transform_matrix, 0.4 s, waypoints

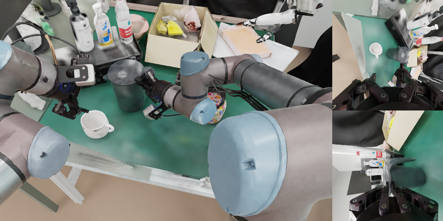R 599 73 193, 68 66 -34, -24 -23 -94, 12. L 435 188 318, 41 -34 -84, 78 -35 52, 87. Camera -3 -7 858, 58 -2 -82, -1 -100 1
right matrix: 0.695 -0.244 0.677 0.599 -0.719 -0.231 0.655 0.073 -0.003 -0.942 -0.336 0.193; gripper: 0.012
left matrix: 0.477 0.777 0.411 0.435 0.870 -0.352 -0.345 0.188 -0.123 0.522 -0.844 0.318; gripper: 0.087

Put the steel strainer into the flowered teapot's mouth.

right matrix: 0.696 -0.240 0.677 0.571 -0.718 -0.233 0.656 0.066 0.000 -0.943 -0.334 0.239; gripper: 0.059
left matrix: 0.479 0.776 0.411 0.435 0.869 -0.353 -0.346 0.188 -0.124 0.523 -0.844 0.318; gripper: 0.088
